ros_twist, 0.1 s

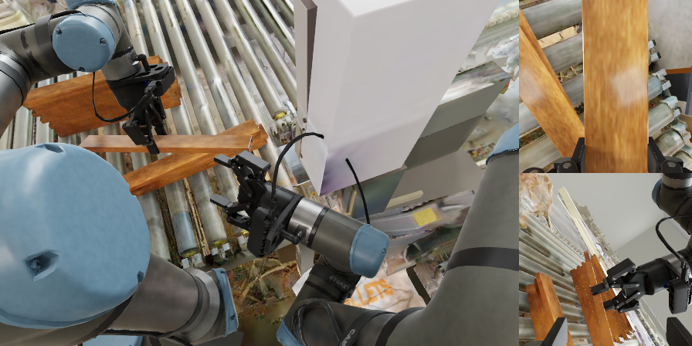R 296 210 248, 25 97 -1, 54 -13 83, 87. L 384 402 187, -31 -17 -93, -92 -17 34, 53. Camera 67 -10 743, 45 24 -86, 27 -96 -13

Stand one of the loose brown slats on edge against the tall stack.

right_twist: {linear: {x: 0.000, y: 0.000, z: 0.000}, angular: {x: 0.00, y: -0.04, z: 0.01}}
right_gripper: {position: 0.087}
left_twist: {linear: {x: 0.000, y: 0.000, z: 0.000}, angular: {x: 0.00, y: 0.00, z: 0.00}}
left_gripper: {position: 0.012}
